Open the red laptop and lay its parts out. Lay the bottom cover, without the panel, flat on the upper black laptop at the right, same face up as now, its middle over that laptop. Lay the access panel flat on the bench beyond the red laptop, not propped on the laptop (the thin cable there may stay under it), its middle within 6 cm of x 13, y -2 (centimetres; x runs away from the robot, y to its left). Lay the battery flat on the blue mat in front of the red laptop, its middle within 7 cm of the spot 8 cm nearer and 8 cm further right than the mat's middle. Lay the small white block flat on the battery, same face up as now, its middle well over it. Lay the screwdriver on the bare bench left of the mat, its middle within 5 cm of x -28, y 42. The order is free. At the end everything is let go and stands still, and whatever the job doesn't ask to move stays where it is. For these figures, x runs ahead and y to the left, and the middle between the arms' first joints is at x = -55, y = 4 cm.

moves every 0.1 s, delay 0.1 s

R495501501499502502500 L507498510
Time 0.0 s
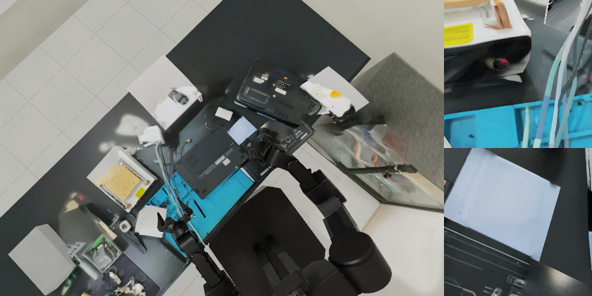C583 R536773293468581549539464585099e616762234 L442774223445537575580499559099e504772120

R492503503497504503500 L514497521
R486504503495505505485 L522494532
R484503506495506505486 L527495536
R484503506495506505494 L526498534
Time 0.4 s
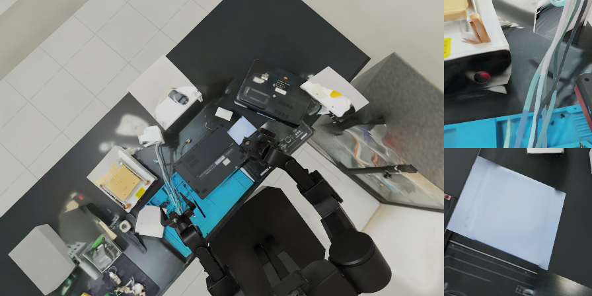C583 R533773294466581548544469584088e613763233 L447772230444536575580500560099e506773126

R484504506495506506490 L524499533e501502527
R484505506495507506490e485501503 L524499534499501497500e497500527
R484505506495507505494e484500504 L525499535497502498500
R481505506494505505489 L524502535495500494500
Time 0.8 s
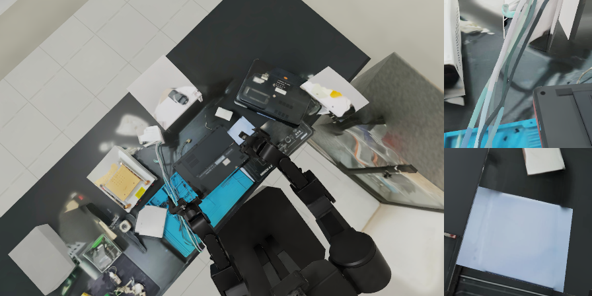C583 R527774297464581547555478581073e606765233 L455770242444537574580500560099e507774136

R477506504493506507489 L526505537492500490500
R481505503494505506495 L519503530493500492500e487496532
R483505505494506505490 L515504526492500491492e479494529
R483505507494508506490 L513509521489502492492
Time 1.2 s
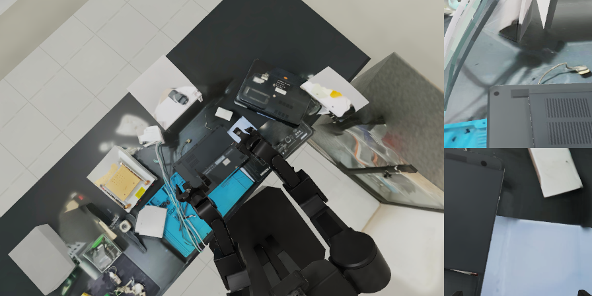C583 R519775298460581543562489578059e598765233 L463771254449551569579496562097e507773150

R483504505495506505495 L507508516492500494500
R486505503496504504490 L509507514493499493500e486493520
R490505505496505504490 L510507513492499492500e482493519
R490504504496505503495 L507503514493502496500
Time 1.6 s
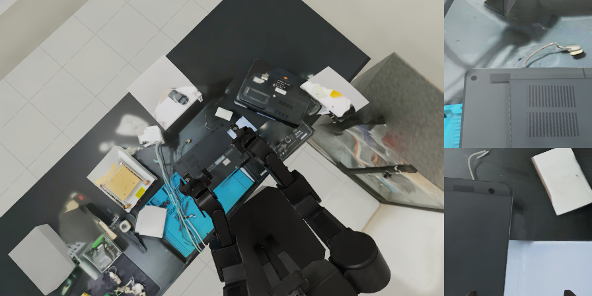C583 R514776300457580542568498573043e592765233 L466774259454564561577495563091e502770158

R489503503496503503500e491498504 L502505508495500496500
R492502503497502502500e495497505 L503508505495500496500
R494503503498502501495 L504507505495500495494e483494509
R493504502498503502495 L505504508496499495494e480492512
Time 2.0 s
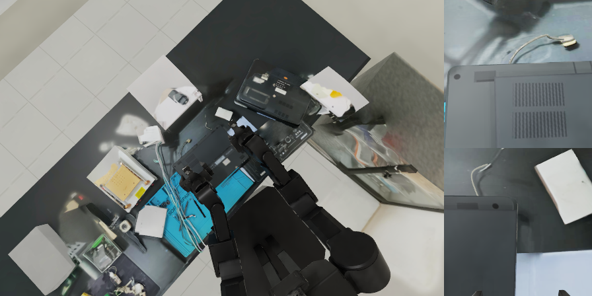C583 R511776301455579541571504570040e589765233 L467776262458571556577495564090e497768163

R491504501497503502500 L503501509495501499500
R492503500497501501500 L501505504496500497500
R495501501 L502506501497500498500
R499501501 L503504501e493498501
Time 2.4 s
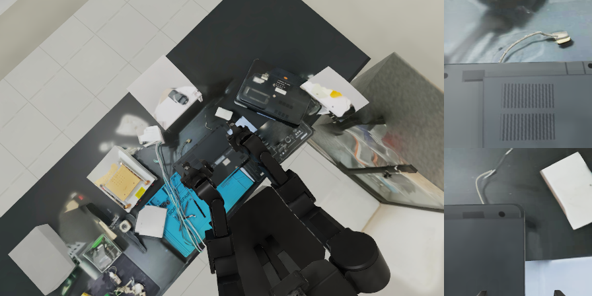C583 R508777301454579540573507568036e587765233 L467776264460575553577495564085e493766167

L502502501e493498501
hold
L498503499
L499503499
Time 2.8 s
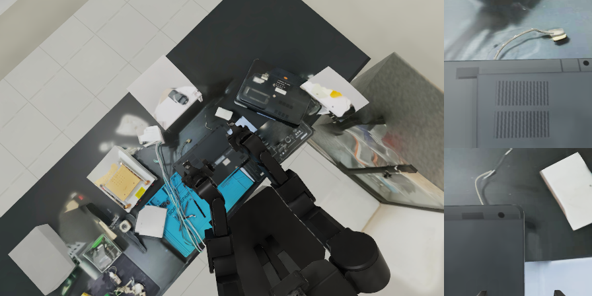C583 R508777301454579540573507568036e586765233 L468776265461575553577495564085e492765168

L499502499
hold
hold
hold
